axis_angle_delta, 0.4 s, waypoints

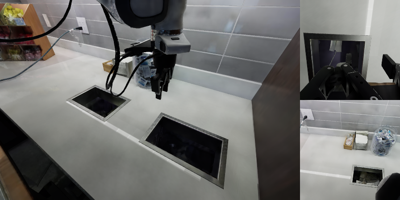R 576 -403 140, 2 0 -100, 100 8 2, 55. Camera 227 -578 403, 66 43 -61, 56 -83 2

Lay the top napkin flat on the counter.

position: 1.3 17.9 1.7; rotation: 0.10 -0.59 -0.80 2.7; gripper: 5.5
